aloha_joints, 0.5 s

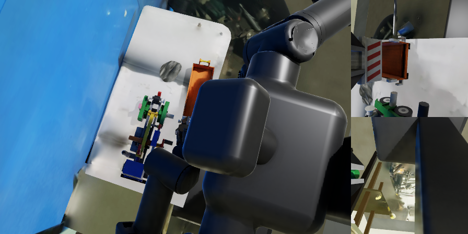R joints 61 -52 5 -133 110 -47 -1, -38 -132 54, -11 69 -71, -9 71 70, 13. L joints -29 28 -75 -138 -116 -74 -32, 127 -91 128, 7 -61 -79, 99 16 -4, 25. Camera 124 99 1150, 6 -18 -98, -95 -32 0
[-0.504, 0.488, -1.311, -2.402, -2.030, -1.291, -0.559, 0.24, 1.068, -0.900, 0.085, -2.322, 1.917, -0.814, -0.022, 0.12]

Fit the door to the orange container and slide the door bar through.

[-0.581, 0.534, -1.443, -2.405, -2.138, -1.175, -0.489, 0.00, 1.068, -0.900, 0.085, -2.322, 1.917, -0.814, -0.022, 0.00]
